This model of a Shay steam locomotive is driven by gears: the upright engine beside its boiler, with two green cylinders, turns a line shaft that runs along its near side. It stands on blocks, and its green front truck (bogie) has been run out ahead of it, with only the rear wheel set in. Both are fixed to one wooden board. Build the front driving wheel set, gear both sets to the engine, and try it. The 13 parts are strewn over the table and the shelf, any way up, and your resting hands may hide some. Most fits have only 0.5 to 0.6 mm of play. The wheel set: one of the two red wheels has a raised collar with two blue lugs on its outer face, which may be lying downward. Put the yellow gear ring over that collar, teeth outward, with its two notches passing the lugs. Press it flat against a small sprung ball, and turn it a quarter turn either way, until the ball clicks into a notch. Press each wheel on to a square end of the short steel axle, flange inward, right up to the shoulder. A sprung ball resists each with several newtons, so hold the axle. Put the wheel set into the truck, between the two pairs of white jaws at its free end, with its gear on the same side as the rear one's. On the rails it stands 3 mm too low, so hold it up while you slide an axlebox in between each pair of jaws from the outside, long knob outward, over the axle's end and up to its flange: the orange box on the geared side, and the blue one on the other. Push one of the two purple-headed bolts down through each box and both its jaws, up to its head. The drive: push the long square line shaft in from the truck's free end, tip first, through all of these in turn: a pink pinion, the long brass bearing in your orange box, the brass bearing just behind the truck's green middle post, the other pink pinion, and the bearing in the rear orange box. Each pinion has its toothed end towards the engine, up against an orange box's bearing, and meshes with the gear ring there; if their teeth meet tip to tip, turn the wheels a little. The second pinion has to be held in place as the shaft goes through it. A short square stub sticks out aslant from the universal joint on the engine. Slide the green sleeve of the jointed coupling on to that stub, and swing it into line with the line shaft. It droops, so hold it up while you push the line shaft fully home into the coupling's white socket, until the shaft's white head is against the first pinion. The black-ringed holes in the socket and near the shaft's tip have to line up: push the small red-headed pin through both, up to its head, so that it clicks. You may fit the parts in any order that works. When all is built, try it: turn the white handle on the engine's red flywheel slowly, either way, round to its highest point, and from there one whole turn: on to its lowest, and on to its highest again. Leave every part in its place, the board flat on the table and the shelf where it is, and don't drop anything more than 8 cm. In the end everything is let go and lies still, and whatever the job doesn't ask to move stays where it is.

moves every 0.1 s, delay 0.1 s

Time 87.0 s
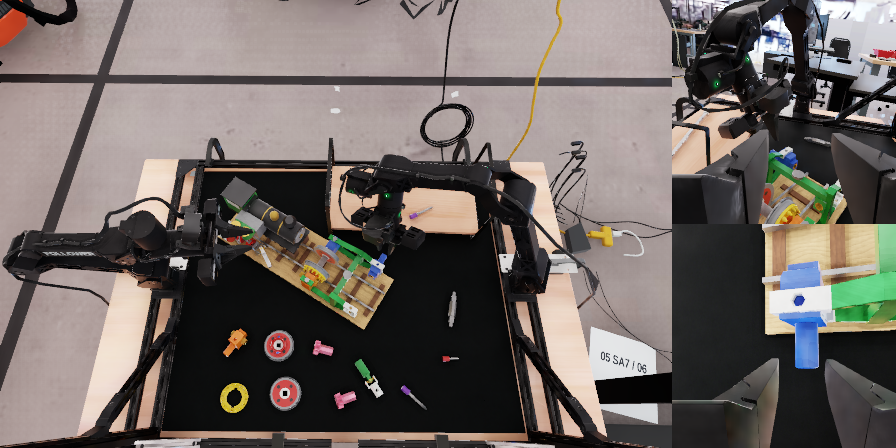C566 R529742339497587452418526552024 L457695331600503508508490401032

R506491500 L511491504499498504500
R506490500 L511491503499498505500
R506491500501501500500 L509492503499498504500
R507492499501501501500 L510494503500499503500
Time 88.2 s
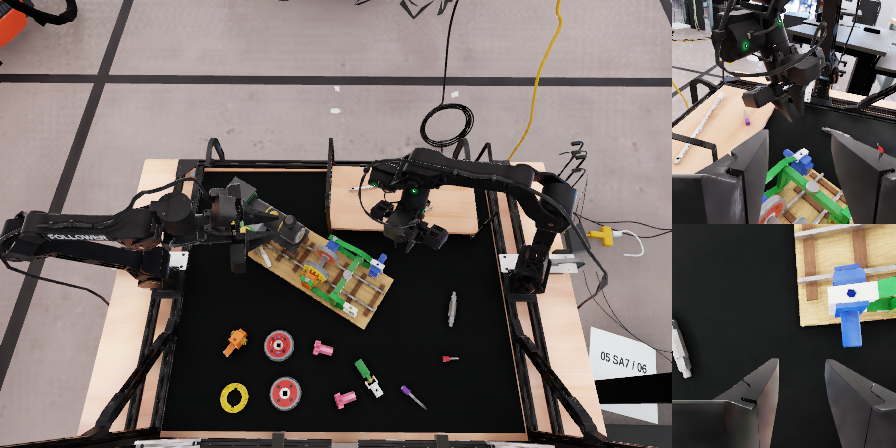C566 R538731336490589455420520557024 L472689335597521515517490402032

R511491496501501501500 L514500504499498503500
R512491496501502501500 L515499504499498503500
R511491497501502502500 L514498504500499503500
R510491497 L514500504500499504500
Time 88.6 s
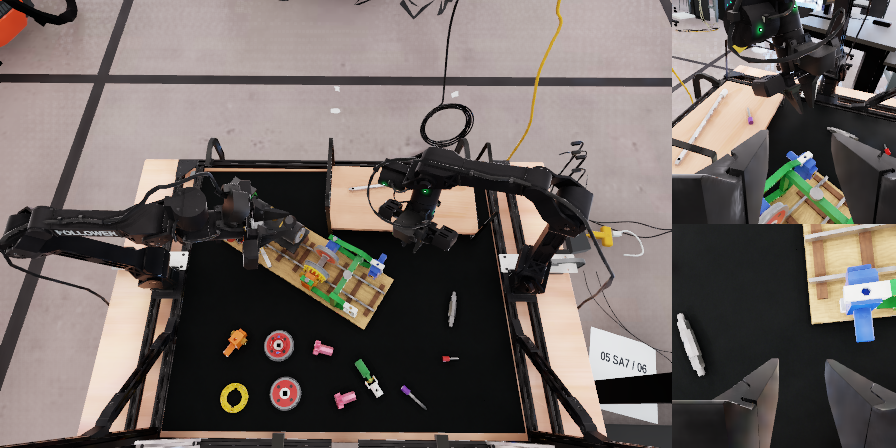C566 R542727335487589457421517558024 L477688337595525517520489403032

R510491496501502501500 L514500505500499504500
R510491496 L515500504499498504500
R510492496501502501500 L513499503
R510492496 L513501503499499502500
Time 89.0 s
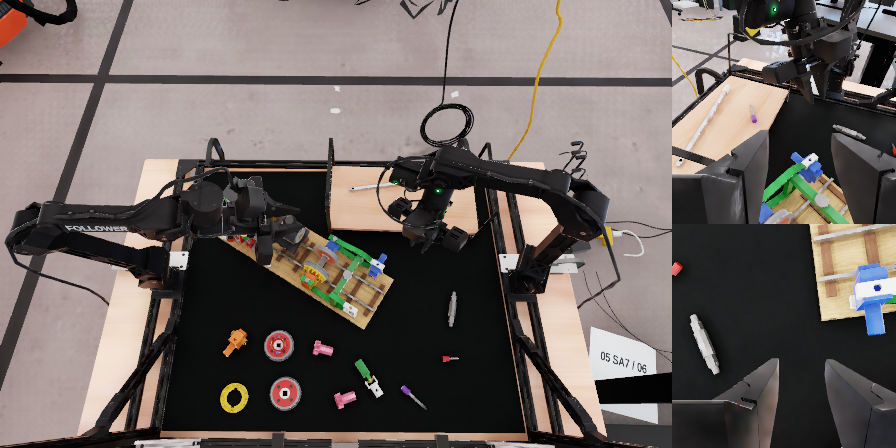C566 R546724334485590458422515560024 L483688338594530518522490403032

R510492496501501501500 L513502505500499503500
R510491496501501501500 L514502505500499503500
R511491497501502501500 L514503505499498503500
R511491497501502501500 L514504504499498503500
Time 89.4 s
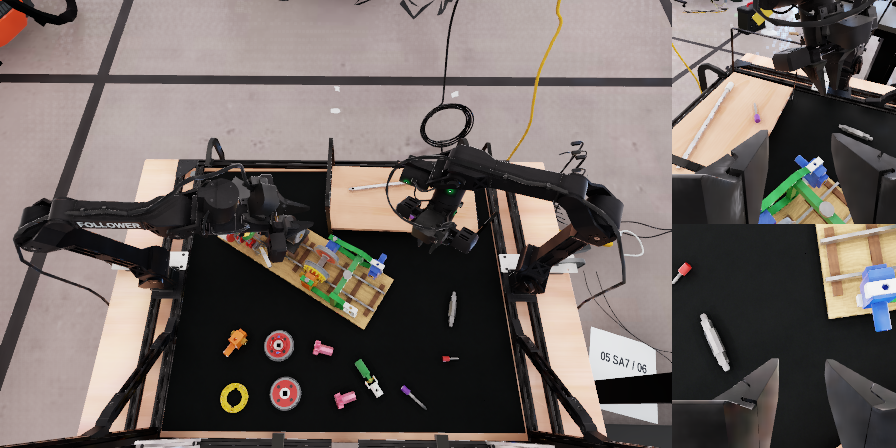C566 R549721332483590460422513562024 L488689340592533520524491403032

R510491496501502502500 L514503505500499503500
R510491496 L515503504500499503500
R509493497501501501500 L513502504499499502500
R508494497 L512504504499499502500
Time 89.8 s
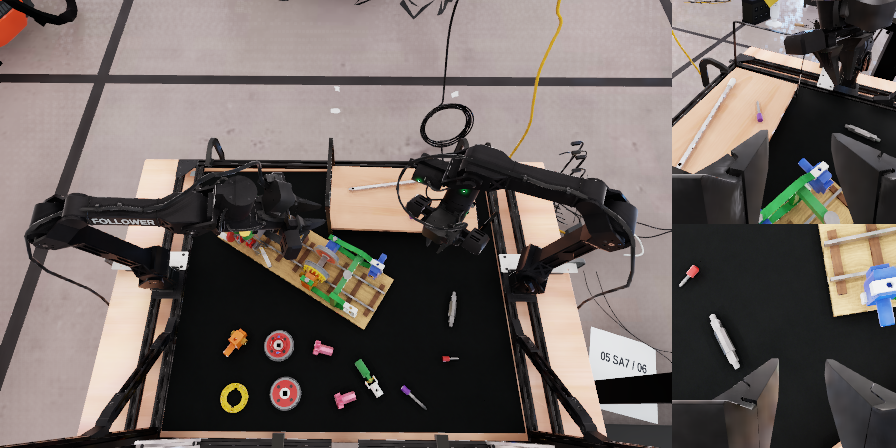C566 R554717331480590461424510564024 L494691341591537521526491404032

R507494497501501501500 L513505504500499503500
R507494497 L513506505500498503500
R507494498501502501500 L513506505499498503500
R507494498 L513506505499499503500
